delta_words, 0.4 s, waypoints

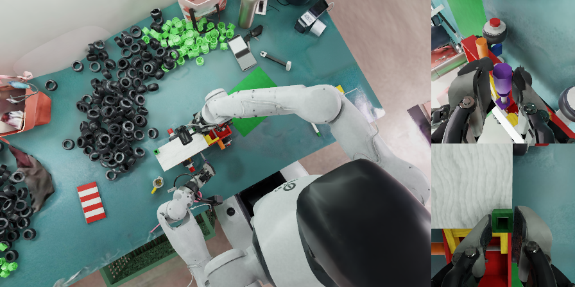R -82 1128 107, -41 88 -23, -49 0 87, 21. L -30 1155 -55, 52 62 58, -55 77 -33, 18. Camera 1265, 0 100 4, 100 0 0

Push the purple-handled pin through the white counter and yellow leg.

R right 0 cw 1 close 21 L left 6 down 2 away 10 tipaway 0 close 18
